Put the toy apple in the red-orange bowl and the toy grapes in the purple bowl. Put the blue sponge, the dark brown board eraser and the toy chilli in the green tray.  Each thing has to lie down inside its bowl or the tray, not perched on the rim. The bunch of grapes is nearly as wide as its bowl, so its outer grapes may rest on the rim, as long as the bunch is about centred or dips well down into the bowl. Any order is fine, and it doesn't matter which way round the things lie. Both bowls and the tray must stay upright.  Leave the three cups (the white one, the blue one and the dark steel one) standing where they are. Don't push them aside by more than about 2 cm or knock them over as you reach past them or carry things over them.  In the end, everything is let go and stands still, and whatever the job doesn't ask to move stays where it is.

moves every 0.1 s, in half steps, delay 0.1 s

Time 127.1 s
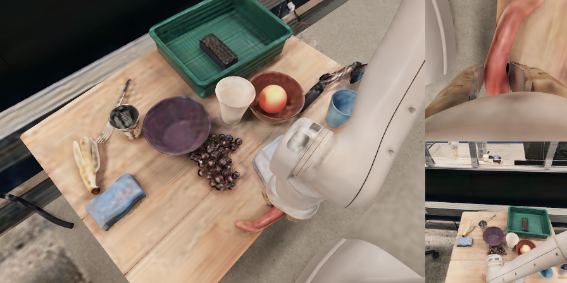C563 R537653287500600499576500435030e586515331

R500500500500500500471
R500500500500500500471
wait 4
R500482500
R500464500
R492430512
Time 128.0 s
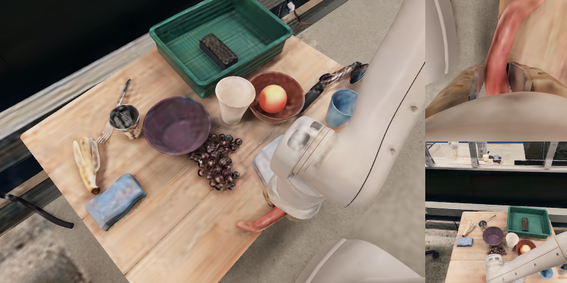C563 R537651287500600498576499435029e587513330

R488404523501498502490
R470398558503488503490
R458402585503480503490
R447424605503472501490
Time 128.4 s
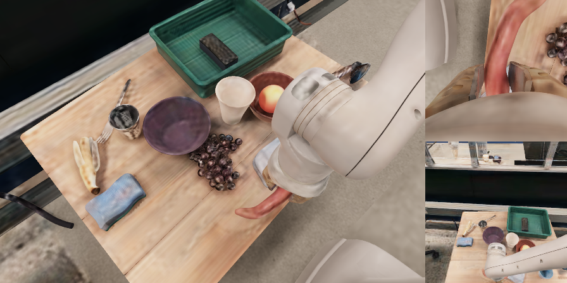C563 R534633294501600498581498442029e597502323

R443442617501464502490
R442460618501456502490
R441472621501450502490
R440480619500442500490
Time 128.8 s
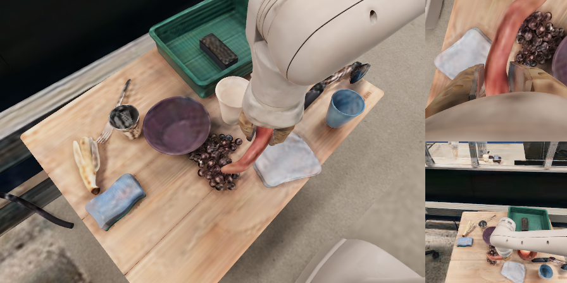C563 R522622318500600499596499471029e600501323

R440486619500438500490
R437492618500436500490
R437496618500436500490
R437500618498438501490
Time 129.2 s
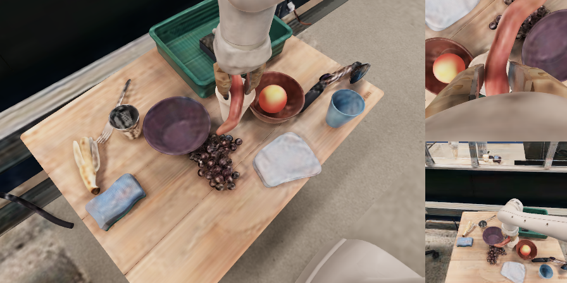C563 R510619343501600500598499520029e594507328

R438504620498440501490
R437510618500442500490
R437516618500446500490
R436530616500454500490
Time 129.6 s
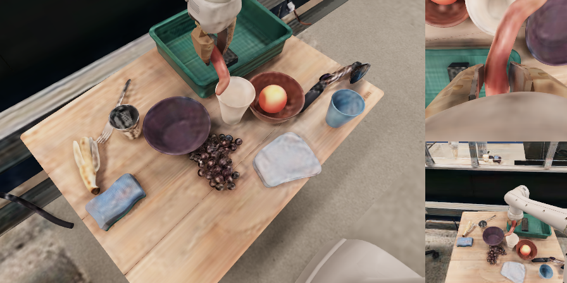C563 R498619369501600500578500563029e582518334

R437540614500460500490
R444566593500468500490
R452588577500478500490
R470604543499488498490
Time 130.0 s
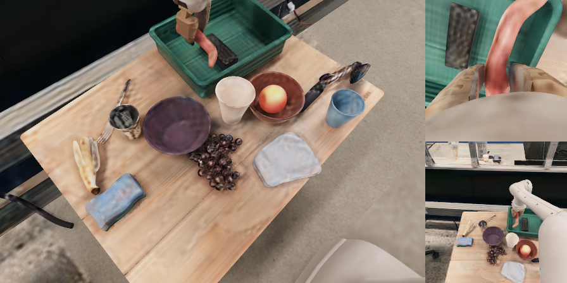C563 R487628392500600500557500582029e566534339

R484608518
R492586506
R496564500e480528500
R495540498e487512499
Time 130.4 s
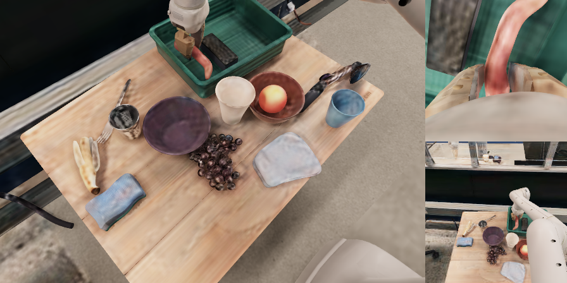C563 R485647396500600500555500584029e558548340

R499530498
R497516497500500500516
R497504497500500500516
R496498500500500500513
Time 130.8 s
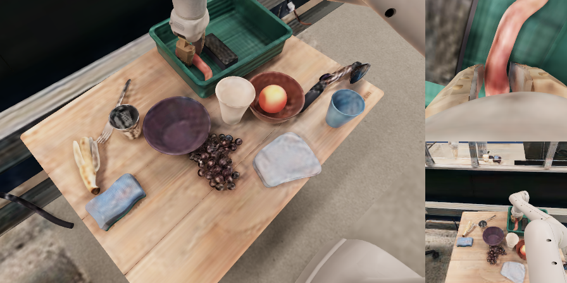C563 R485652396501600500555500584036e557550340

R496498500
R495498498
R495498498
R497498499
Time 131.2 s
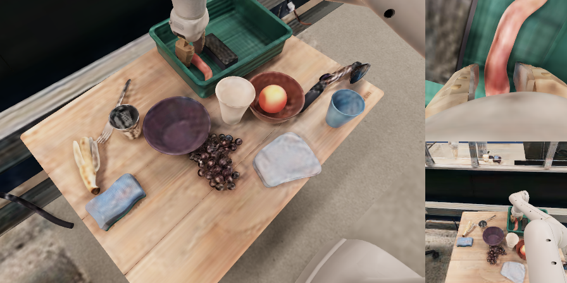C563 R485652396501600500555500584044e557550340

hold
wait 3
R498482501
R498464501
R499434498
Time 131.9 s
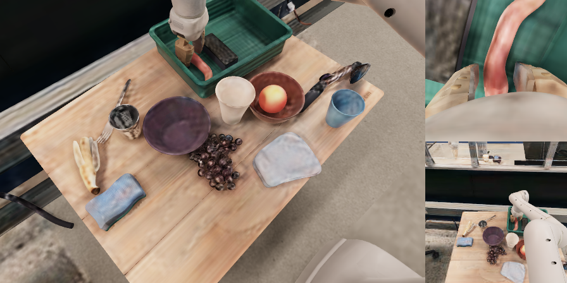C563 R485650396501600499555500584044e557549340

R501414491
R506408463501504502540
R513410434501508502540
R520418409501514502540
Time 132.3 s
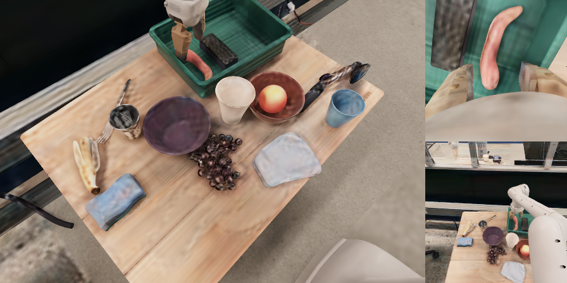C563 R485635390502600499556500583068e561537338

R521428396501522502531
R523442386501528502518e553408471
R522450384501532502507e548416469
R526456382502534499500
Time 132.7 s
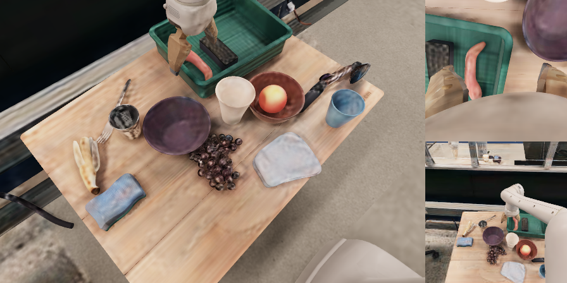C563 R489623367501600499572500570107e572519334

R525462379503536501500
R524474377501534502500
R526484376501532502500
R521510387500528500500
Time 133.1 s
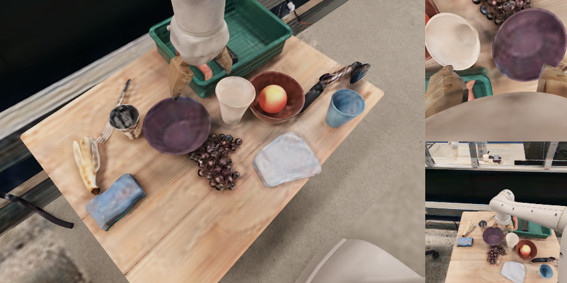C563 R494618342501600500589500547108e578507328

R519532401500522500500
R513566429500516500500
R509588450500512500500
R507584471499506498500
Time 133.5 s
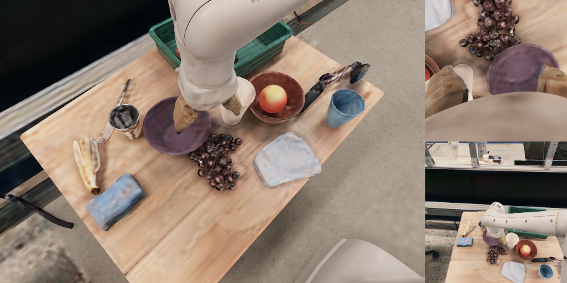C563 R497627325500600500595500530108e578506326

R505566485
R502536495
R503514497
hold
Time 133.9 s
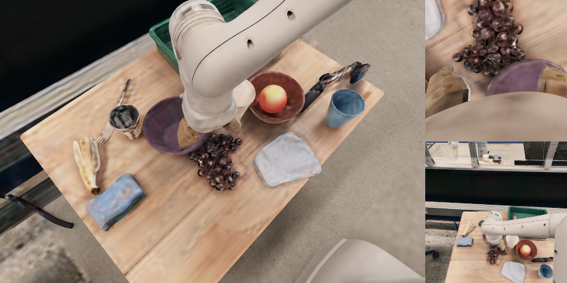C563 R498637322501600500596499529108e574511329

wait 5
R507494480
R513486460
R509498455
R507520460
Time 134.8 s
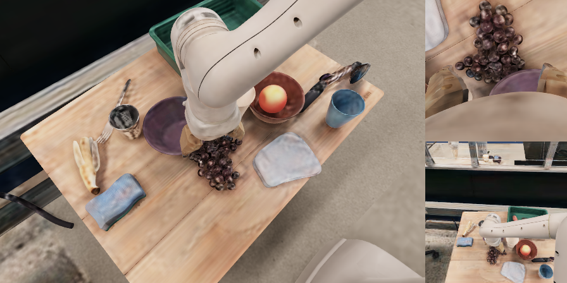C563 R500637317501600500596499529108e574510328

R506548473
R504566483500500500500
R503562492
R503548497
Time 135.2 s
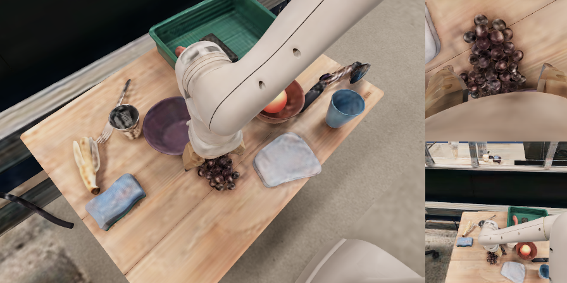C563 R501646313500600500596500529108e570514330

R502534499
R502526499
R499514498498500501460
R499504498498500501460
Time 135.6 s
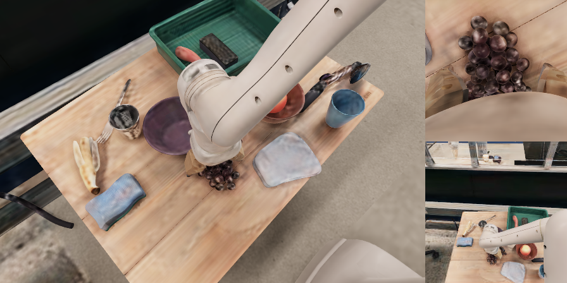C563 R501653312500600500596500529101e567518331

R501500502500500500460
R501498502500500500460
R501498502500500500460
R501498502500500500460
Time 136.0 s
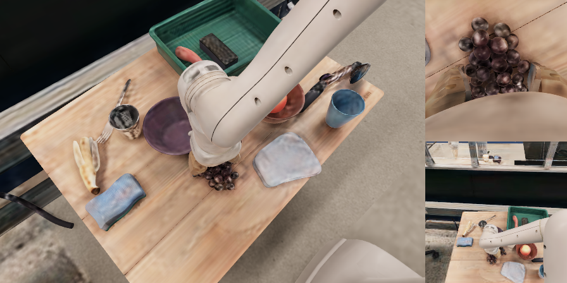C563 R501653312500600500596500529081e567518331

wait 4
R508492488
R517484478
R520464476
R519448479
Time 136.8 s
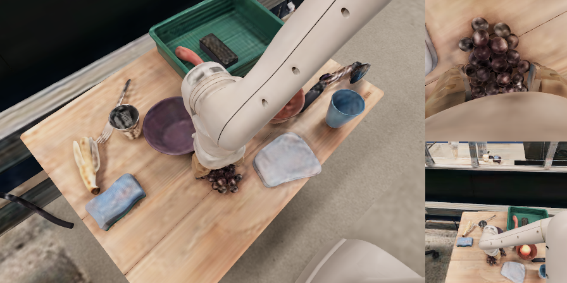C563 R503651309501600499596500529081e569516330

R502424488
R486408497
R453424513
R433450522
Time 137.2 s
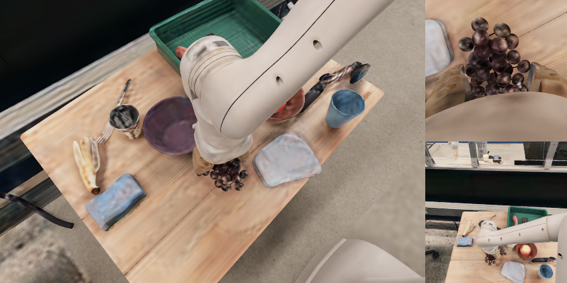C563 R503636308501600499596499529081e573509327

R413484541
R401506559
R414522574
R428528581
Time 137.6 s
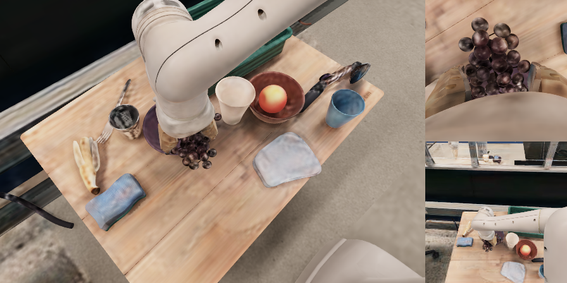C563 R485632319500600500596500529081e566511327

R457526568
R475522550
R491512525
R498508505
